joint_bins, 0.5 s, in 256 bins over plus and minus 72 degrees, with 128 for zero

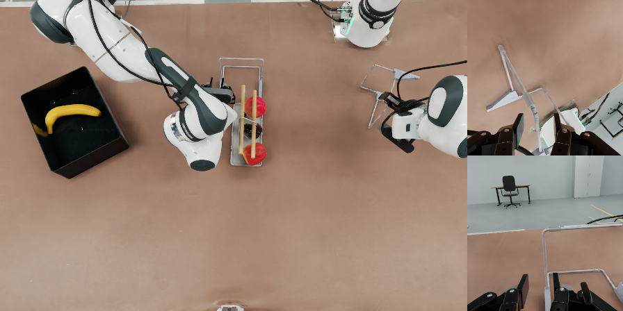R joints 30 59 14 -73 35 77 -140, 263 -33 106, -95 8 -29, 9 100 -1, 34. L joints 3 18 -3 -120 -5 93 35, 360 506 142, -71 -12 -70, -34 -81 48, 40. Camera 869 35 1044, -34 -1 -94, 0 100 -1

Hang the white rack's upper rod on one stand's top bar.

135 92 123 100 115 168 132 97 128 128 128 128 128 128 128 115
